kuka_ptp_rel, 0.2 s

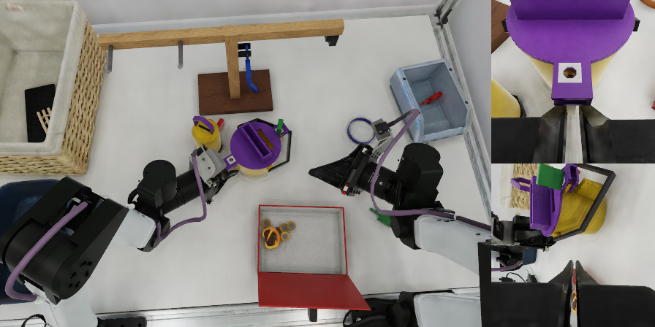R joints 0 87 19 41 -47 43, 291 -163 93, 62 72 -31, 16 -50 -85, 0. L joints -32 118 32 70 29 7, 327 18 39, 48 -85 -23, -87 -49 1, 8. Camera 68 -4 811, 33 -1 -94, -7 -100 -1

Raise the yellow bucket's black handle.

R: PTP_REL {A1 1.51, A2 9.28, A3 0.46, A4 7.54, A5 2.61, A6 6.96}
L: GRIP(0.0)
